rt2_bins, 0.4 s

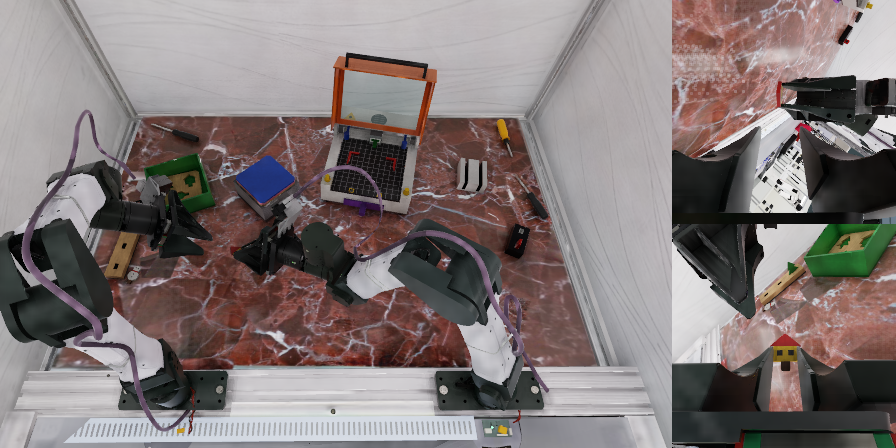R 256 183 113, 39 92 -7, 77 -37 -52, 25. L 258 262 148, 19 -76 -62, 31 -55 77, 39. Camera -120 2 857, 51 -1 -86, 0 -100 1

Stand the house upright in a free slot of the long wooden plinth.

0 128 127 127 127 129 128 255 129 129 128 129 127 129 143
